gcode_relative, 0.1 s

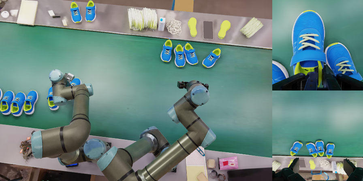R 371 -270 437, 50 -2 -86, -1 100 -3, 88. L 347 454 71, -1 -4 -100, -36 -93 5, 8. Camera -132 -39 1714, 32 4 -95, 12 -99 0

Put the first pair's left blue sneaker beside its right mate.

T2 G91 G1 X-17.2 Y1.0 Z-3.9 A0.0 B0.0 C3.8 S0.3
